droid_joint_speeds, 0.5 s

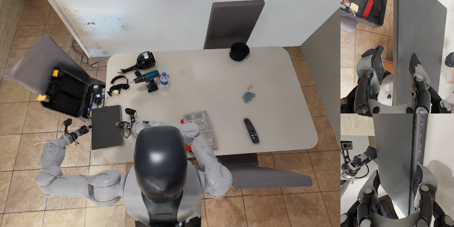R joints -17 -101 -15 -61 62 14 -7, 391 317 62, 31 80 -51, 6 -55 -83, 60. L joints 55 -10 -22 -57 -41 -42 -34, 385 554 40, 62 -46 -64, 10 -76 64, 41. Camera 55 -39 1241, 32 -1 -95, -5 -100 -1

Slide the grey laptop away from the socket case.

[-0.01, -0.08, -0.02, 0.25, -0.02, -0.09, 0.15, 0.50, 0.19, -0.02, -0.26, 0.00, 0.05, 0.02, -0.04, 0.67]
